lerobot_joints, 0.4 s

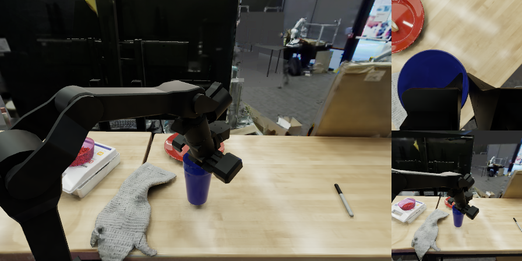R joints -21 94 82 -55 1 4, 360 -137 155, 37 -15 -92, -42 -91 -2, 4. Camera -61 -246 510, 82 30 -48, 36 -93 3
{"j1.pos": -20.6, "j2.pos": 94.4, "j3.pos": 82.4, "j4.pos": -55.0, "j5.pos": 0.6, "j6.pos": 4.2, "grip.pos": 5}

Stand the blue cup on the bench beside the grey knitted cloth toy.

{"j1.pos": -22.9, "j2.pos": 95.7, "j3.pos": 82.0, "j4.pos": -53.4, "j5.pos": 1.1, "j6.pos": 5.6, "grip.pos": 0}
